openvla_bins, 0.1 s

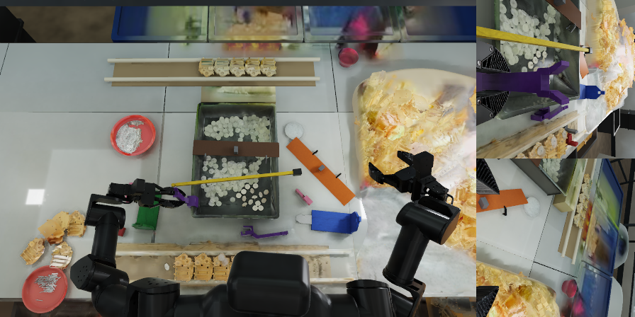R 498 -3 1167, -31 -51 80, 93 -35 13, 105. L -215 153 1274, 90 16 41, -1 94 -34, 20. Camera 1389, 0 -35 -94

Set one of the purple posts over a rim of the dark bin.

128 128 128 128 128 128 255 128 129 129 129 130 127 0
